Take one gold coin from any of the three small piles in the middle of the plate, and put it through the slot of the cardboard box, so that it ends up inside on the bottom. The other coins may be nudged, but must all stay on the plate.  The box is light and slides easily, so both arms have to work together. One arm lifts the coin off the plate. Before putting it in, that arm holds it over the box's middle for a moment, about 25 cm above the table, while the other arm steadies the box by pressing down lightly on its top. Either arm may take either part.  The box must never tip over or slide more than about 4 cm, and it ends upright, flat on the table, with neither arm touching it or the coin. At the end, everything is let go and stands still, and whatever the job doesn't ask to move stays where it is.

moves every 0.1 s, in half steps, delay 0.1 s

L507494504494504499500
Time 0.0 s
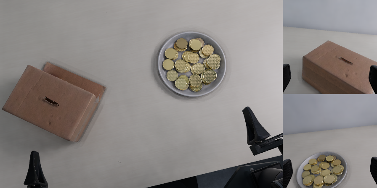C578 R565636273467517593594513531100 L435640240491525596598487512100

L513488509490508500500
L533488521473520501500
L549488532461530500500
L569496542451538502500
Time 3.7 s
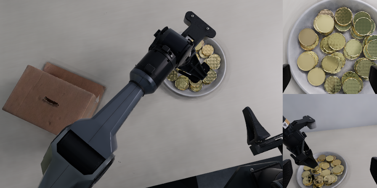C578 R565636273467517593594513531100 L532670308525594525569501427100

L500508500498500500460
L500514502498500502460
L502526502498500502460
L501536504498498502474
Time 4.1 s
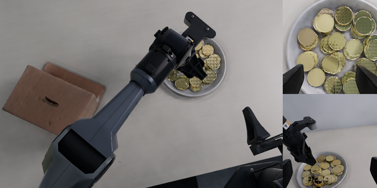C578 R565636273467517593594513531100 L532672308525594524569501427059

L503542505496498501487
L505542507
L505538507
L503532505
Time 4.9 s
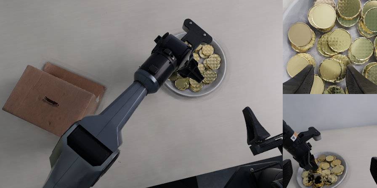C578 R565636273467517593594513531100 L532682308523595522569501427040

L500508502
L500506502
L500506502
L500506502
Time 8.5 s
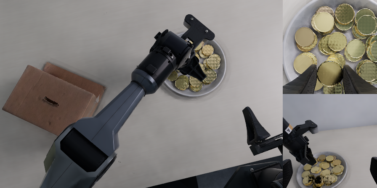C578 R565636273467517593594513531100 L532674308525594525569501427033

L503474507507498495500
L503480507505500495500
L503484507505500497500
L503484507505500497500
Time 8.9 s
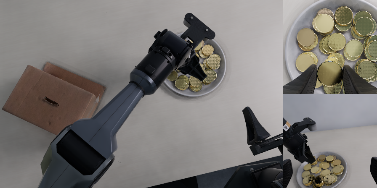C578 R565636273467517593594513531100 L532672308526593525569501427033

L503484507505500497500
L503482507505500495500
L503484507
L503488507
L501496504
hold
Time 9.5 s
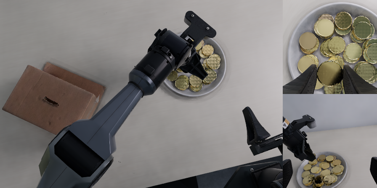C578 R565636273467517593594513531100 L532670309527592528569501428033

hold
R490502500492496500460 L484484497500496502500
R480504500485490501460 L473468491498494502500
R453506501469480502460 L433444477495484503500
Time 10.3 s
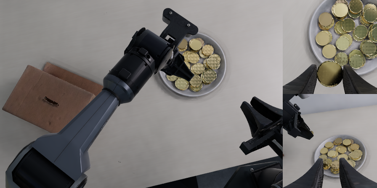C578 R553639274453540578588523542011 L517656303521594528578501438033

R381512505440474503500 L339432446495454507500
R371514505442480503500 L338438444497452505500
R360516505442482503500 L338440444499450504500
R348516507444486505500 L336442443502446502500
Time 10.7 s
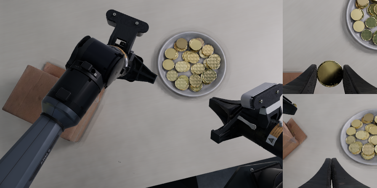C578 R533642275442562553581539543000 L491643295512594532591502459033

R340518507444490507500 L336442441504444501500
R336518506447496510500 L340444442508442500500
R334522506451498511500 L344446443511442498500
R334518506454502515500 L361454450511446498500
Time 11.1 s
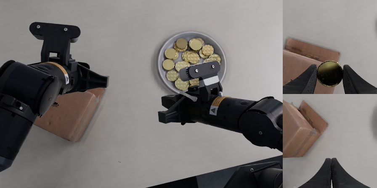C578 R507647277438574528578553532000 L465632287502592540599502489033

R334518506454504517500 L378462456509450498500
R336516504456506518500 L413478467504464499500
R338516505457506520500 L444488475502476500500
R359514503464506519500 L471498484498486502500
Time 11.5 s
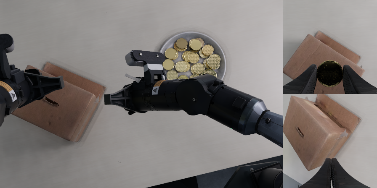C578 R480651279432573512574566515000 L447624281494589546599500514033

R377512502468504518500 L484504491496492501500
R414508499477502512500 L491506494495496503500
R441504499484502509500 L493506495
R470500498491500504500 L493506495
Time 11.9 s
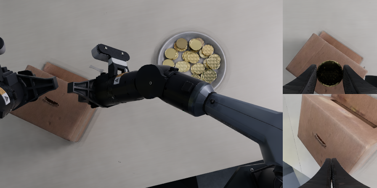C578 R462654280427568503568573502000 L445624281492588546599500517033

R484498497 L493508495
R493498496 L495506495
R495498497 L497506495
R495498497 L498504498
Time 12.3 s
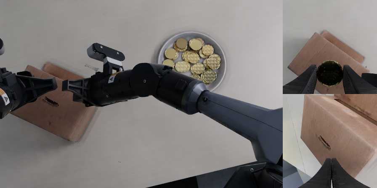C578 R459654281426567502567574499000 L444624280491589545598501518033

R496500497
hold
hold
hold
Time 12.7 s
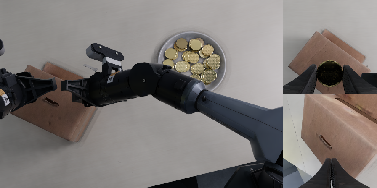C578 R459654280426567501567574499000 L444624280491589545598501518033

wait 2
R500504500
R498510500
R498522500
R498530500
R500538500
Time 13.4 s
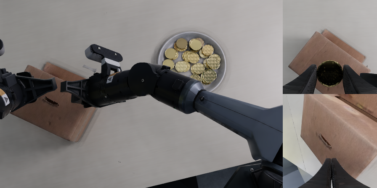C578 R458655280425566500566575500000 L444624280491589545598501518033

R502542502502502498500
R504546503
R505546503
R506542501
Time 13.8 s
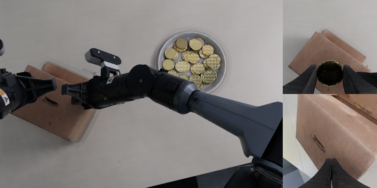C578 R457660280425566500566575500000 L444624280490589545598502518033

R508540502
R508532502
R508526502
R508518502
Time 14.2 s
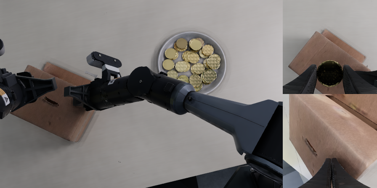C578 R457665280425566501566575500000 L444624280490589545598502518033

R508514502
R510514502
R510514500
R510514500
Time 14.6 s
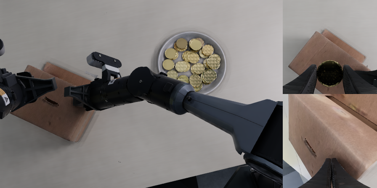C578 R457665280424565501565576500000 L444624280490589545598502518033

R510512502
R508512502
R508512500
R506510499
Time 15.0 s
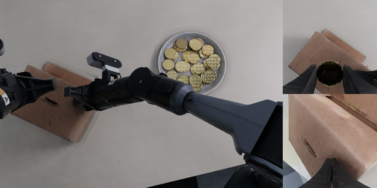C578 R457665280424565501565576500000 L444624280490589545598502518033

R507510497
R505510497
R504510499
R504508499
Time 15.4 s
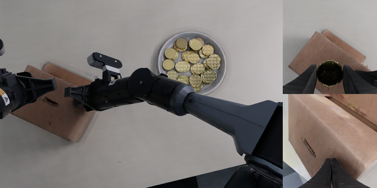C578 R457665280425566502566575500000 L444624280490589545598502518033

R504508499
R502508498
R502508498
R502506498
R502506498
R502506498
R502506498
R502504500
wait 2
R502504500
R502504500
R502504500
hold
L498508502506502501500
L493518503509504504500
L495522507524514511500
L496516511540524516500
L501510515551534518500
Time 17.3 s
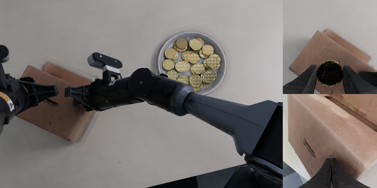C578 R457665280425566502566575500000 L443630279488587548599505515033

L507508516555538519500
L511506514554540517500
L516506513552542516500
L516504511547540511500
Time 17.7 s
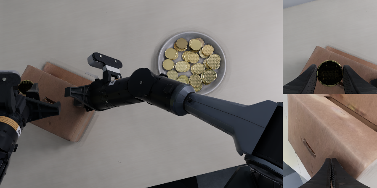C578 R457665280425566502566575500000 L443635278492571570599514497033

L516506509543538509500
L516506509538536503500
L517510507535536501500
L519514506529536496500
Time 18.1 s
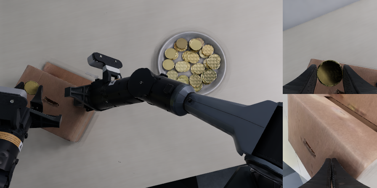C578 R457665280425566502566575500000 L443640278504555584596520483033

L522524504524536492500
L524534501516534483500
L524540501511532476500
L523548498501526472500
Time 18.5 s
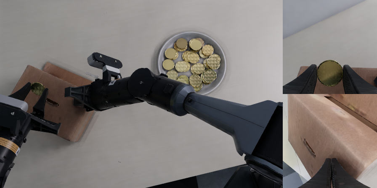C578 R457665280425566502566575500000 L444646278521545586593517468033

L523554498496524471500
L516544499494516478500
L513530498495510485500
L508510500500504492500
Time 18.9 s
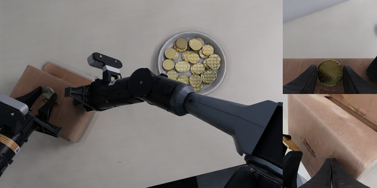C578 R457665280425566502566575500000 L445654277536545582591504458033

L506500501
L504494503
L504494501
L504494503
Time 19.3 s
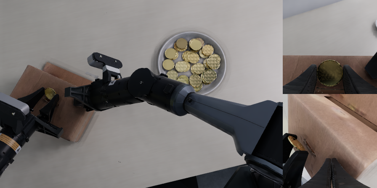C578 R457665280425566502566575500000 L446656277538545581590500457033

L504494501
L502494502
L500496502
hold
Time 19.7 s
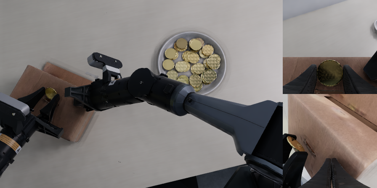C578 R457665280425566502566575500000 L446656277539544581590500456033

hold
hold
hold
L498510498
L499520496500498502500
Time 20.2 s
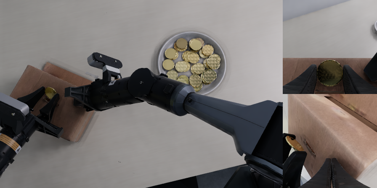C578 R457665280425566502566575500000 L446656277539543581590500456033

L499524494
L497520495
L500512498
L499506494
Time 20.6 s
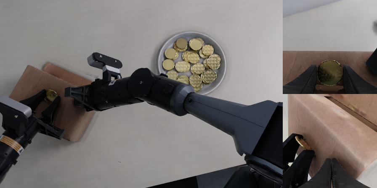C578 R457665280425566502566575500000 L446659277538544581590501457033

L496506489
L494506487
L494506487
L500504490
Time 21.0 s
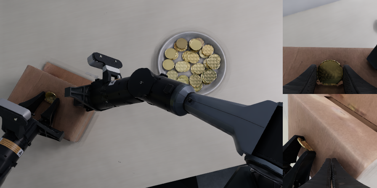C578 R457665280425566502566575500000 L445660275537544582591500459033

L504502493
L505502495
L505502497
L505502497
L507502497
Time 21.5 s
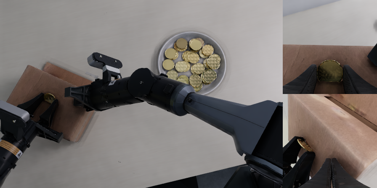C578 R457665280425566502566575500000 L444660275537544582591501459033

L505502497
hold
hold
hold
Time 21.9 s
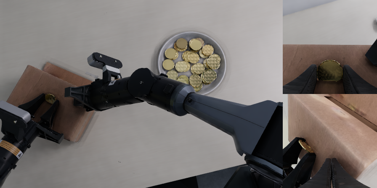C578 R457665280425566502566575500000 L445661274538544582591501458033

hold
hold
L500500500500500500514
L500500500500500500514
L500500500500500500508
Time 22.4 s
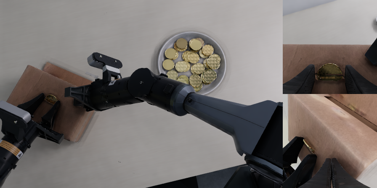C578 R457665280425566502566575500000 L445661274538544581590501457038

hold
hold
hold
hold
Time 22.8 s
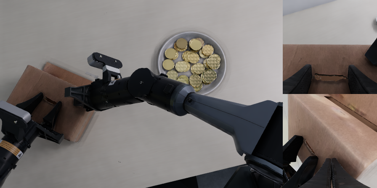C578 R457665280425566502566575500000 L445661274538544581590501457046

hold
L498480500507498504500
L496458499513498507500
R500484500502500502500 L489424486526492511500
R502466500505502505500 L479400473536486515500
R516432499506502509500 L475408460533484517500
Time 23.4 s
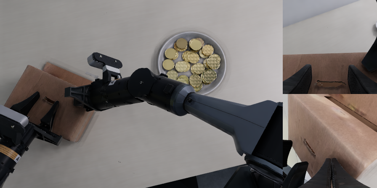C578 R457665280425566502566575500000 L445655273537539584590506458046

R527400495509504516500 L476422458532482514500
R534384494511504518500 L482450468520486510500
R531366500512506523500 L489470475513490507500
R518372503511506525500 L492482488507494504500
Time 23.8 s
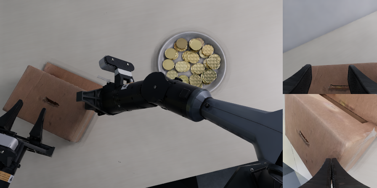C578 R465661277426567503567574501000 L442643266526526593593521469046

R507390505510504522500 L495490495504496501500
R495412505509504518500 L496494499
R487422506507502518500 L498494500
R484426507507502518500 L498494500
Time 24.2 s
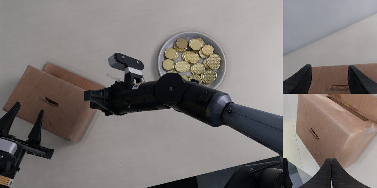C578 R469655277424565505565576501000 L442642265524524594593523470046

R482428507507502518500 L498494500
R482426507507502518500 L496494501
R480426508507502518500 L498496502
R482436507505502515500
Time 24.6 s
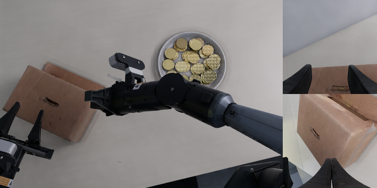C578 R470653277423564506564577502000 L442641265524524594593523470046

R485454505504502511500
R489474502501500506500
R494490499
R496498497
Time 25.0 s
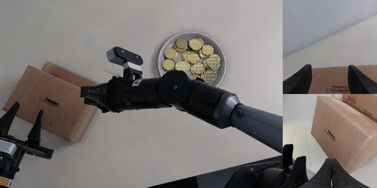C578 R468646278420559508560580503000 L442641265524523594593523471046

hold
hold
hold
hold
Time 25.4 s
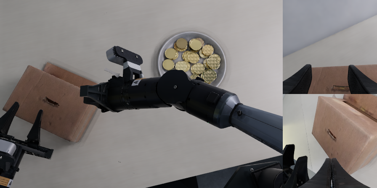C578 R468646278420559508559580503000 L442641265523524594593523471046

hold
hold
hold
hold
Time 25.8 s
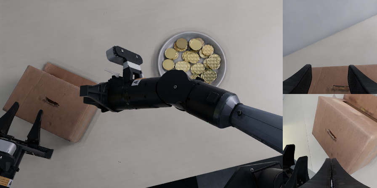C578 R467646278420559508559580503000 L442641265523524594593523471046

hold
hold
hold
hold
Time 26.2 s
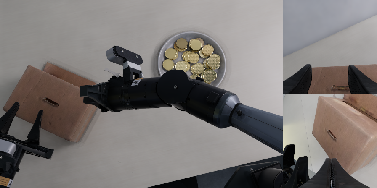C578 R467646278420559508559580503000 L442641265523524594593523471046

hold
hold
hold
hold
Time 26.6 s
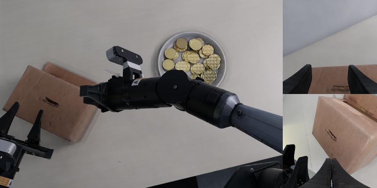C578 R467646278420559508559580503000 L442641265523524594593523471046

done
